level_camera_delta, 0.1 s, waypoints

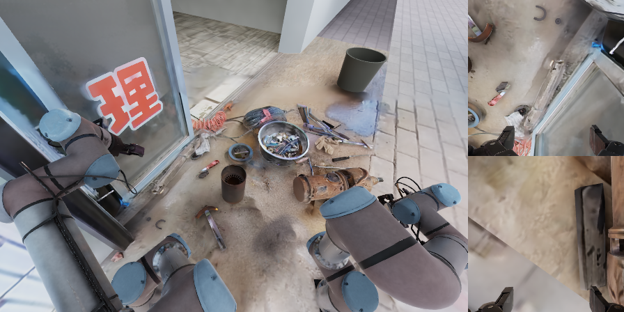R 701 844 388, -2 98 20, -9 -20 98, 87. L -381 562 496, 2 87 49, -100 1 3, 87. Camera 981, 2 75 66, 100 -3 0

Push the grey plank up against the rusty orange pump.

done
